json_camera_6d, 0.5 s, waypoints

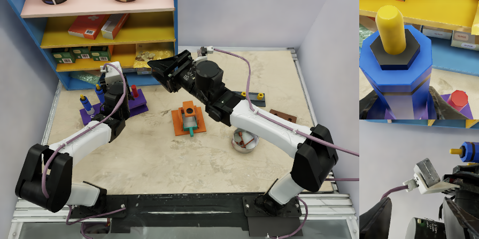R -74 -155 764, -70 -60 40, 13 44 89, 45. L -233 -129 938, -27 -72 63, 96 -25 13, 34. Camera 949, 0 -49 -87
{"right": {"position": [-0.074, -0.155, 0.764], "rotation": [0.707, -0.669, 0.231, 0.130, 0.443, 0.887], "gripper": 0.045}, "left": {"position": [-0.233, -0.129, 0.938], "rotation": [-0.066, -0.644, -0.762, 0.960, -0.250, 0.128], "gripper": 0.034}}

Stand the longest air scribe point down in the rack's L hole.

{"right": {"position": [-0.074, -0.154, 0.764], "rotation": [0.706, -0.669, 0.234, 0.130, 0.447, 0.885], "gripper": 0.045}, "left": {"position": [-0.233, -0.124, 0.951], "rotation": [-0.055, -0.645, -0.762, 0.957, -0.251, 0.143], "gripper": 0.000}}
